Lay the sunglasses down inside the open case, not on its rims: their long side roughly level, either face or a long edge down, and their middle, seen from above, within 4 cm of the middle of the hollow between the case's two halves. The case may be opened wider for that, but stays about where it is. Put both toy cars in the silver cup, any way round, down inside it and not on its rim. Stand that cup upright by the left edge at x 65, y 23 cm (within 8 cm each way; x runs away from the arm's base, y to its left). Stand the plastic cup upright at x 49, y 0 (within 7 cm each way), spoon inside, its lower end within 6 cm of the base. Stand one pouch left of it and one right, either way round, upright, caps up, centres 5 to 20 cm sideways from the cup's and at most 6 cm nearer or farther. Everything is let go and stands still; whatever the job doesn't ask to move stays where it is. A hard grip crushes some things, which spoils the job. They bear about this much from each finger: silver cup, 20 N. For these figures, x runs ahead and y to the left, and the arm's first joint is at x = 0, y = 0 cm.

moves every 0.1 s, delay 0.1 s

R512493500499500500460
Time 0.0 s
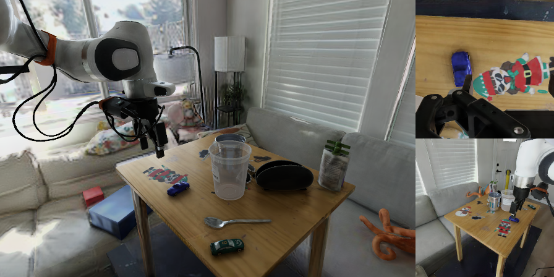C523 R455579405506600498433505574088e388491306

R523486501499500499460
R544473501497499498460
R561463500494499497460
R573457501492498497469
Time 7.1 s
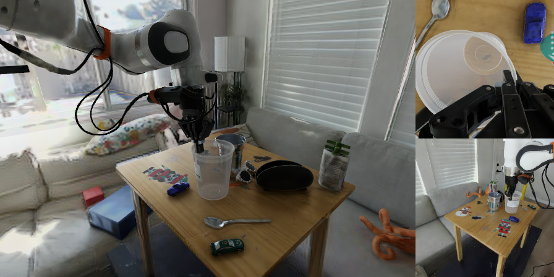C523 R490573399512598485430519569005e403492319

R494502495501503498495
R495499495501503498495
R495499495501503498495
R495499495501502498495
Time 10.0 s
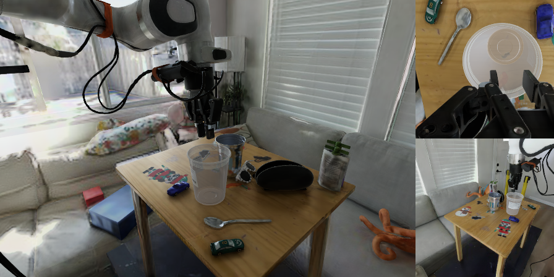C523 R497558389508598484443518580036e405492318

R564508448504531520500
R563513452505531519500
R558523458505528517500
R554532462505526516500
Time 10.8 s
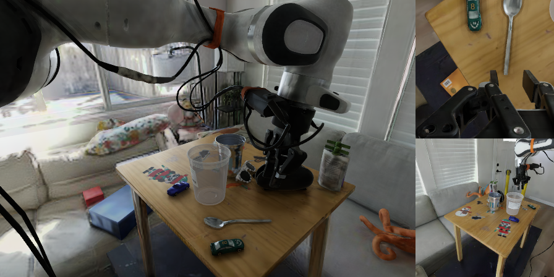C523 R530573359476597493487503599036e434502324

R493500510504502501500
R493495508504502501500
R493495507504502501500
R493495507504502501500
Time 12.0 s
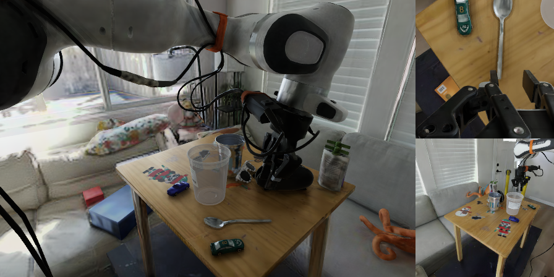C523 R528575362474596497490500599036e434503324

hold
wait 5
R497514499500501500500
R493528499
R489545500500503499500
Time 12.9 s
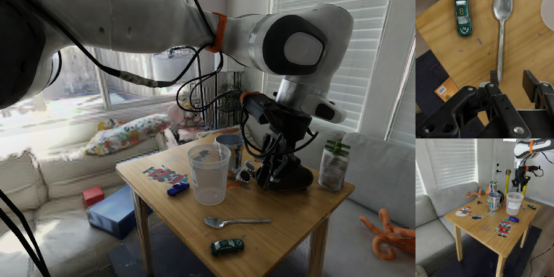C523 R527576361473596497490500599036e434502324

R486556501500504499500
R484557501501503499500
R484554501
R487541501
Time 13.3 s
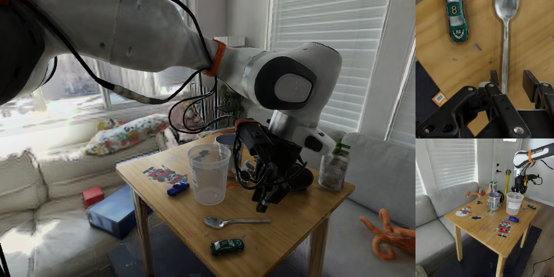C523 R524592361472596497492500600036e433502324

R490529501
R495514502500500497500
R499504503500500497500
R501499503501500497500
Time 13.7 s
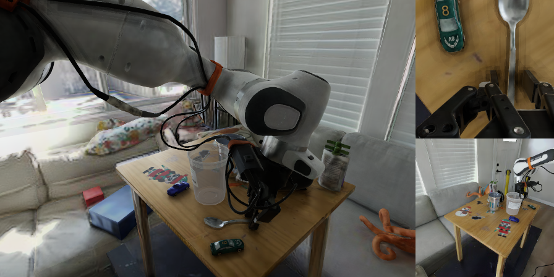C523 R520602361471596498492500600036e432501323

R502499503
R503500502
R504501503
R503501502
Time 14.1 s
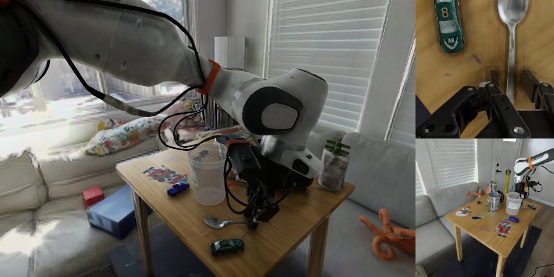C523 R520601361473596498492500600036e431501323

R502500502
hold
hold
hold
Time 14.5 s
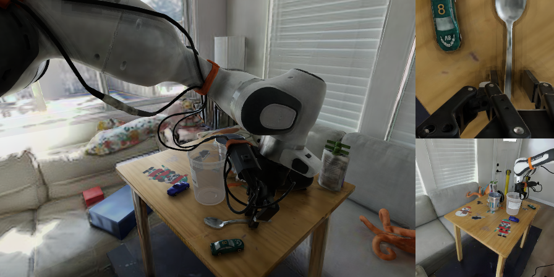C523 R521601362474597498492500600036e431501323

hold
hold
hold
hold
R500501500499500500465
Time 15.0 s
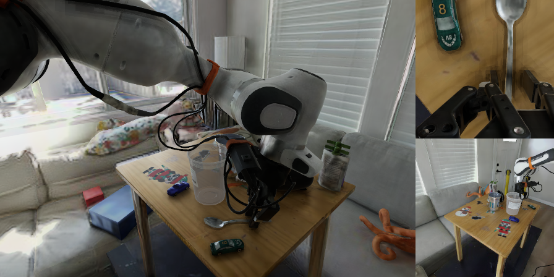C523 R521601361474597498493500600036e431501323

R500501500499500500465
R500501500500500500468
R500501499500500500478
R501500499500500500488
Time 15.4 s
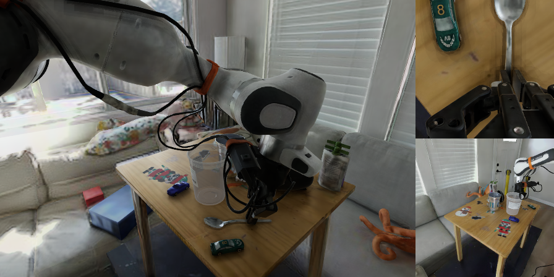C523 R521601362474597498493500600009e430501323

R501500499500500500493
R500500499500500500494
R500500499500500500494
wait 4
R501490500
R502480500500500499494
R503456500500501493494
R503435500500501487494
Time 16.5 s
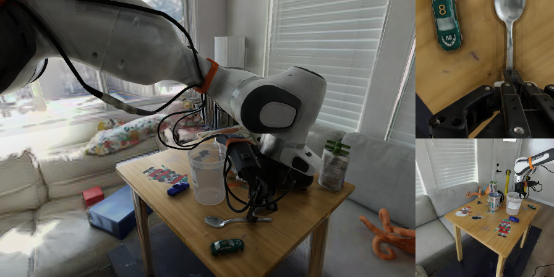C523 R521600362475597499493499600007e429500322

R502417499500502479494
R500408498500502473494
R496407498500503468494
R493411497500503465494
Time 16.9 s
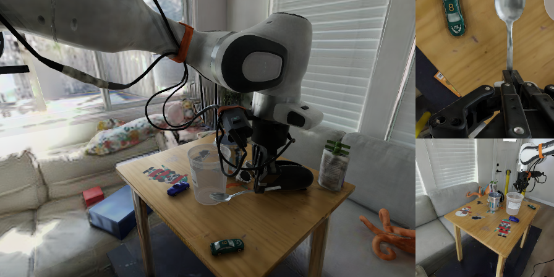C523 R525576362496600501495499600007e417495317

R491414500500503463494
R490417502500503462494
R487427516499503463494
R485437529499503464494
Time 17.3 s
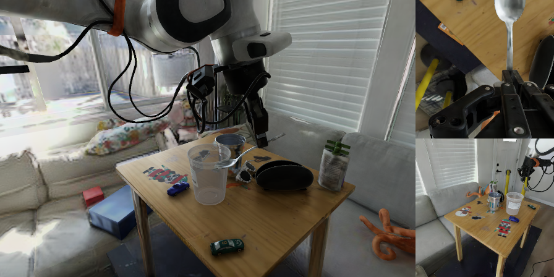C523 R525548363533594502499499600007e396490307

R481464550499503467494
R479486564498503470494
R482507558498502478494
R487518547498502485494
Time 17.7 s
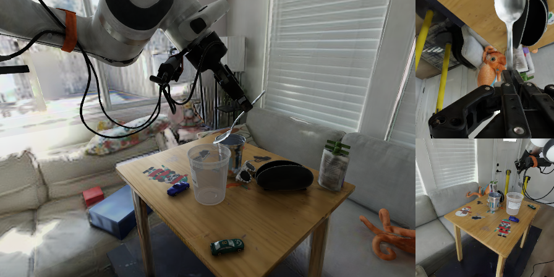C523 R518536379563578500501499600007e384491304

R497514523499502491494
R505505508499501495494
R510498500499501497494
R511495498498501497494
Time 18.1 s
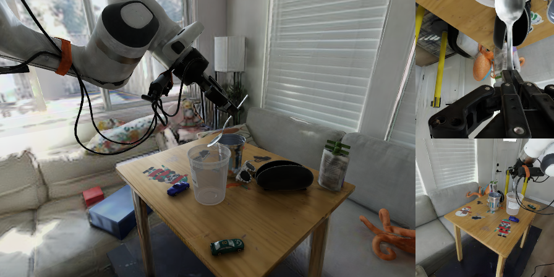C523 R513541389569572500502498600007e382491306

R510495499498500497494
R508496500
R507497501
R505498502
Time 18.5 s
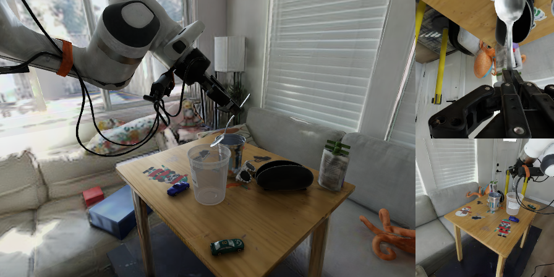C523 R515540388570571499502499600007e382491307

R504499502
R503499503
R502499502
hold
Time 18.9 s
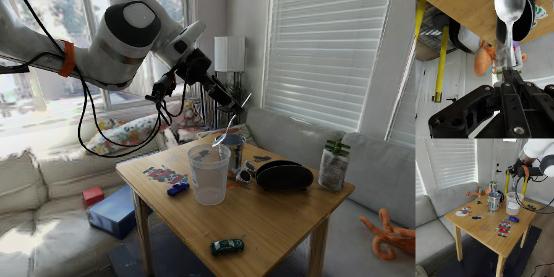C523 R516540388571570498502500600007e382491307

hold
hold
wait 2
R495513499
R490526499
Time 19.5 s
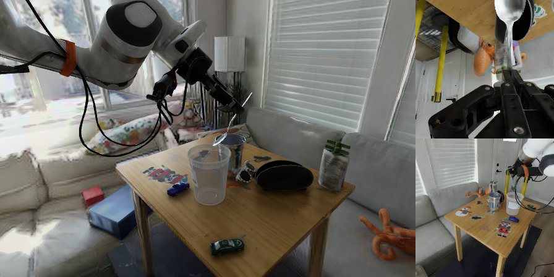C523 R516540388571570498502500600007e383491308

R484542499
R480552499
R478556497
R477556496
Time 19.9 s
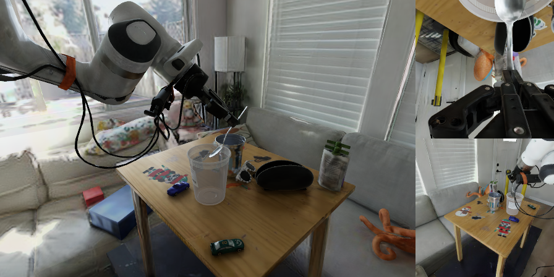C523 R513551390571571498502500600007e383491308

R477553495
R478550494
R481539494
R485529494
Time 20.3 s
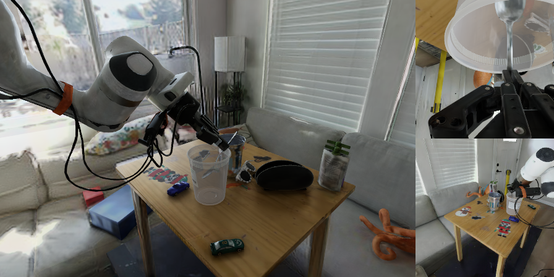C523 R507567390571571498502501600007e382491309

R490516494
R494507495
R496502495
R497500495
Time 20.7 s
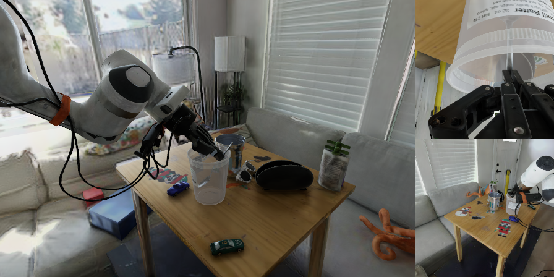C523 R505572390570571498502501600007e382491310

R497500495
R497500495
R496500496
R497499496
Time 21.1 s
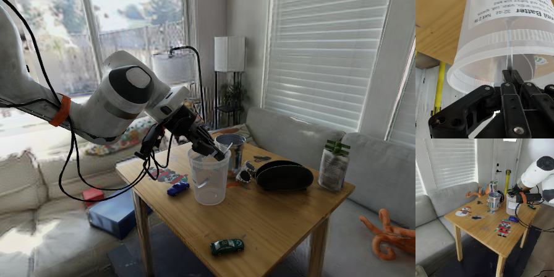C523 R505573389570571498502500600007e381491310

R497498497
R498498498
hold
hold
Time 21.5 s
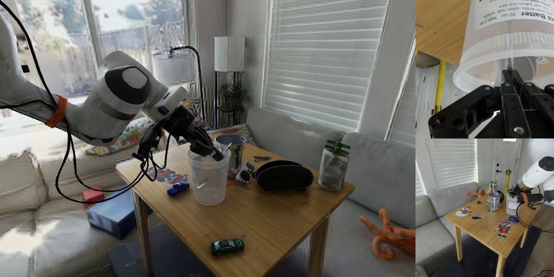C523 R504572388571570498502500600007e380492309

hold
R501501501
R501501501
R501501501
R501501502
R501501502
R501501502
R501501502500500501515
R501501502500500501515
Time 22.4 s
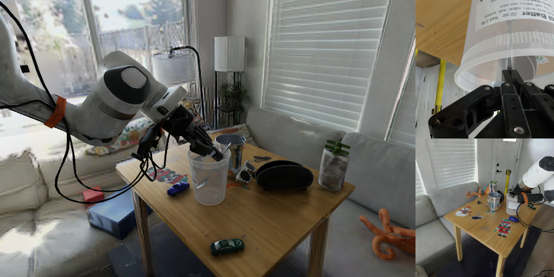C523 R504572388571570498502500600007e379492309

R501501502500500501514
R501500502500500501505
R494493502
R488485503
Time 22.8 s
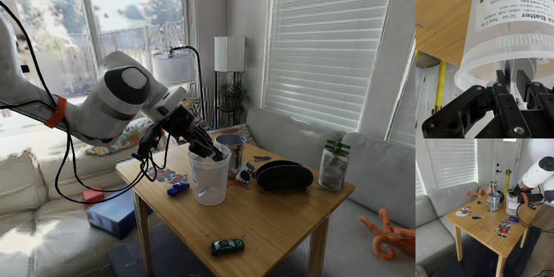C523 R504572388571570498502500600021e380492309

R488473510502495509500
R490462516504489517500
R503464518506482526500
R515471519507478532500
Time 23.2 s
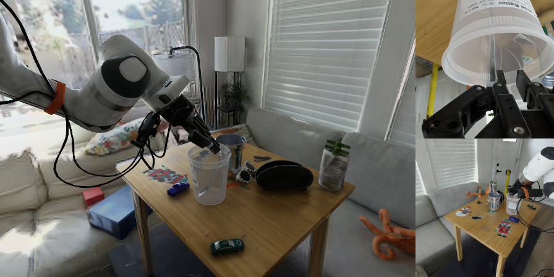C523 R502565393564577506497494600021e381491307

R523482522507476537500
R528490529506475539500
R529500536504478533500
R529507541502482526500
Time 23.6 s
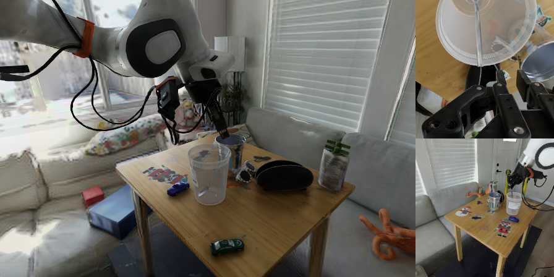C523 R508558396531592525481480596021e393491306

R519510534500488516500
R508508525499492510500
R499503515499495506500
R492497507499496504500
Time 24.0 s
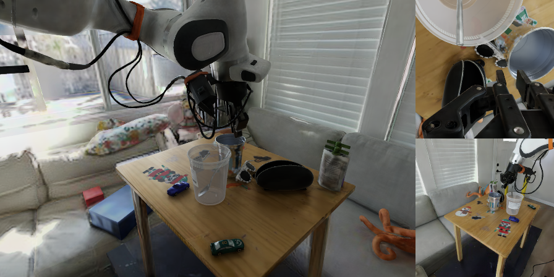C523 R517561404514595529475475594021e408492316

R490495503499497503500
R490496501499497503500
R492498500500497503500
R495499500
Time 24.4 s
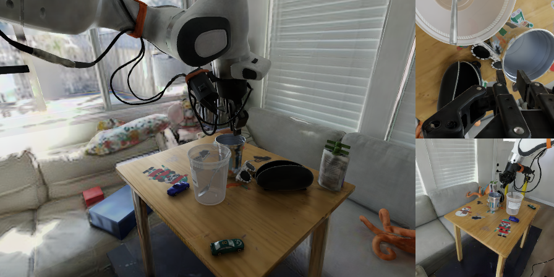C523 R516560405512595529474475593021e409492317

R497501499
hold
hold
hold
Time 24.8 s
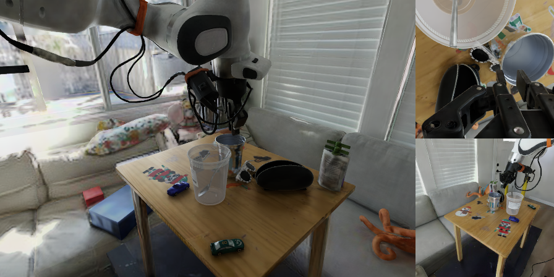C523 R515560405510595529473474593021e409492317

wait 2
R501516503500501500513
R502531507500501500513
R505546512500501499511
R509555517
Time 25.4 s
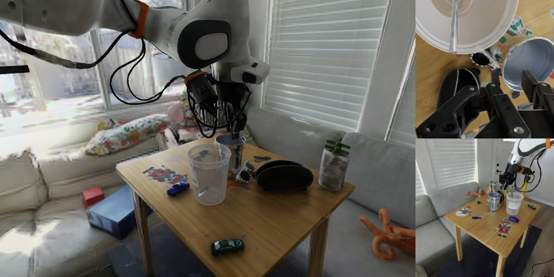C523 R514564405508595529473475593033e410493318

R509548517
R508538514
R506521510
R505508506502500497500
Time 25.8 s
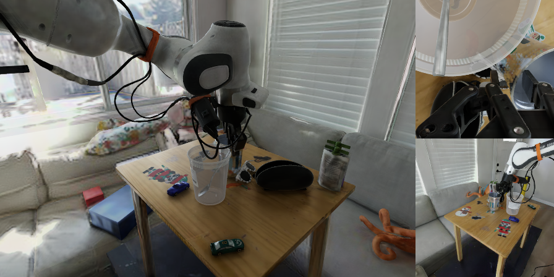C523 R515578409508596527474475593034e413494322

R504501504502500497500
R503499504502500497500
R503499503
R503499503
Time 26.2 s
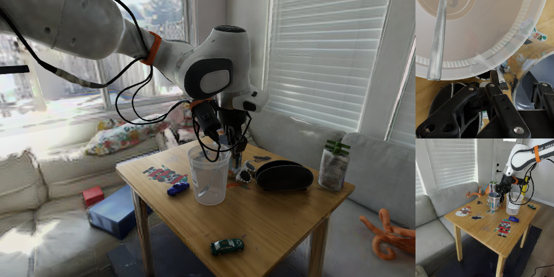C523 R516579410508596528473475593034e414494323

R502500502
hold
hold
hold
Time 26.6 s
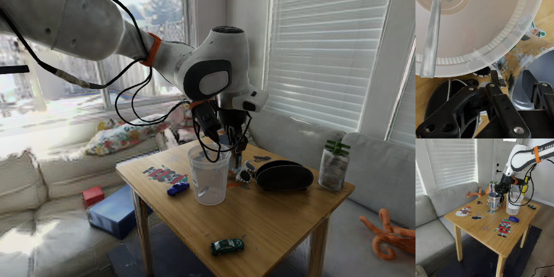C523 R516579411510595529473475593034e414494323

R499499498
R499498498
R499498499
hold
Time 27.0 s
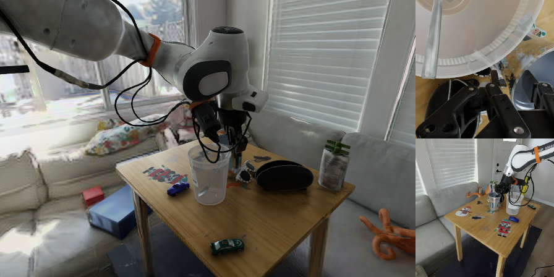C523 R516579410511595529473475593034e414494323

hold
hold
hold
R500501500500500501473
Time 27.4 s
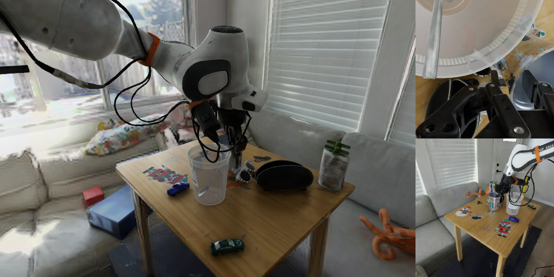C523 R516579410511595529473474593034e414494322

R500501500500500501473
R500501500500500501475
R500501500499500500486
hold
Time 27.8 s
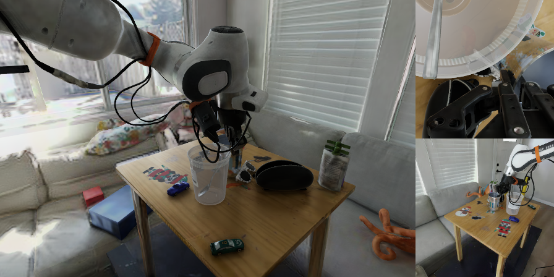C523 R516579410510595530473474593009e414494322

hold
hold
hold
hold
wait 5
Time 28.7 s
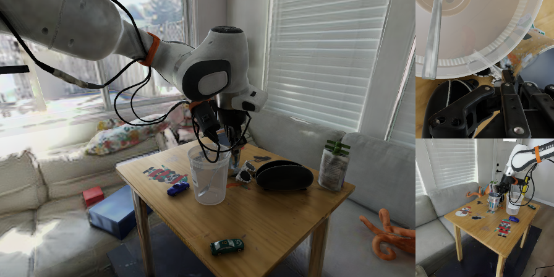C523 R516579410511595529473474593007e414494322

hold
hold
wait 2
R500499503505500502500
R499499506510499503500
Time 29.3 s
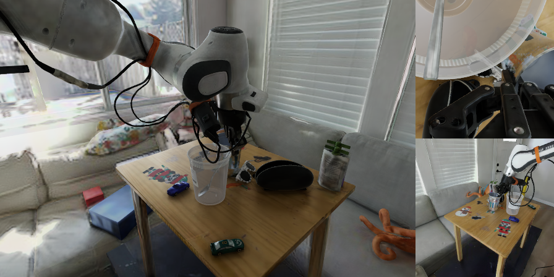C523 R516579410510595529473475593007e414494322

R498495511514498504500
R499493512515497503500
R500487515511498501500
R499482518508498500500
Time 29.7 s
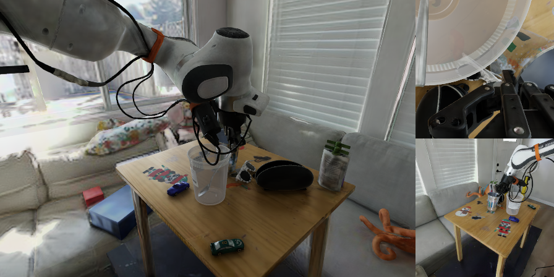C523 R515578413506592538473465590007e414494322

R499475520504499498500
R498469522503499498500
R498469518501500499500
R498471512499501499500
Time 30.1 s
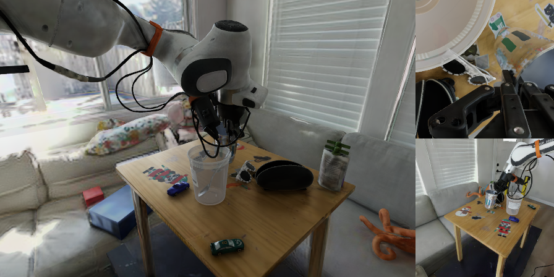C523 R514572418506591541472462588007e414494323

R500480505
R501488502
R501494500
R501496500
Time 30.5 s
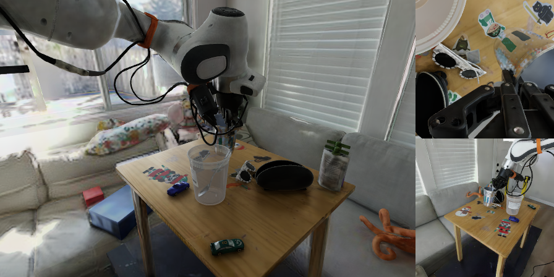C523 R514567421507591540472463589007e413494323

R501497500
R501497500
R501497500
R501498500
R500498499
hold
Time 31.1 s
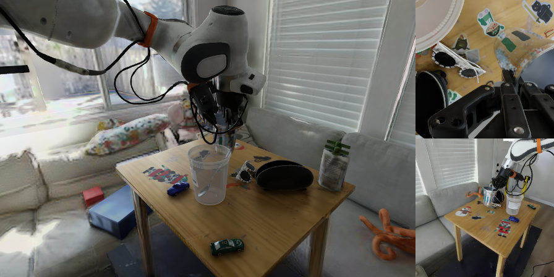C523 R514566421507591540472463589007e413494323

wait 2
R490502507499500500500
R479503516
R462505530496500499500
R448507540494501499500
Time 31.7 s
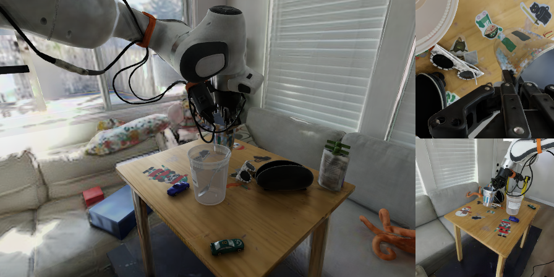C523 R511567423507592539472464589007e413494323

R439509546492501498500
R435510547492502497500
R439514544493502497500
R444517541494502498500
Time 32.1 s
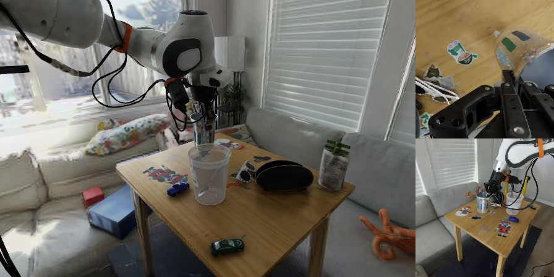C523 R494568437509595530473473592007e410494326

R461523530496501498500
R475527521
R489527512
R497525508
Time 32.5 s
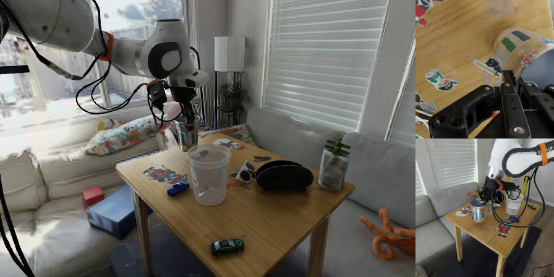C523 R480573446510596524473479594007e409495329

R500517506
R500511505
R500506505
R500504505
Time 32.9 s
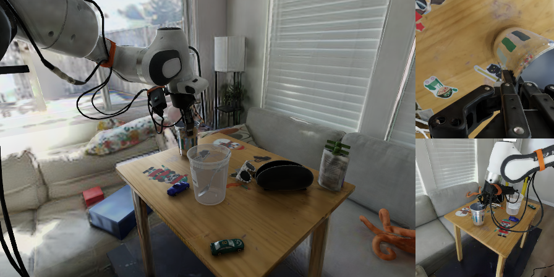C523 R480578446510597523474480594007e410495331

R500504505
R500504505
R499504504
R499503502
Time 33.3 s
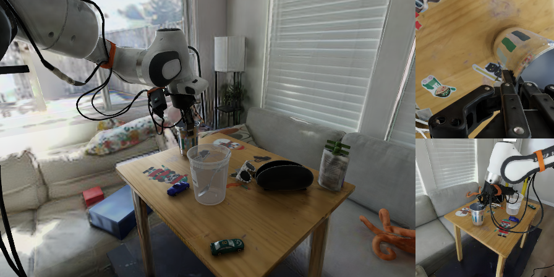C523 R480578447511596525473479594007e410495331

hold
hold
hold
hold
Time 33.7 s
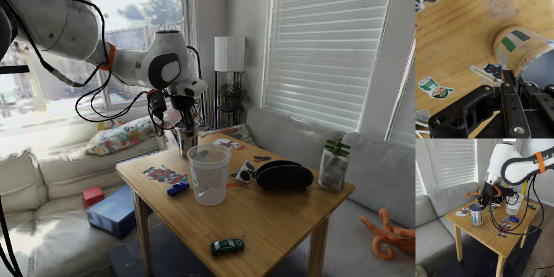C523 R480579448511596526473478594007e409495331

R500499499500500501540
R500499499500500501540
R500499499500500501540
R499499500500500501537
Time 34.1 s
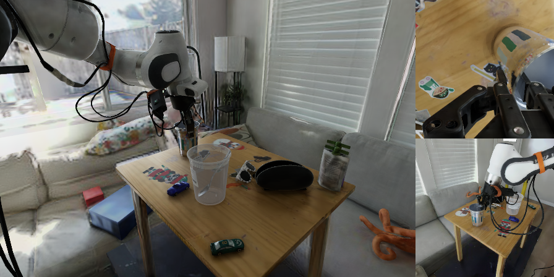C523 R480579448512596526473478594024e409495331

R497490498500500501527
R496481495500500501518
R493463486498498499508
R490447477497496498500
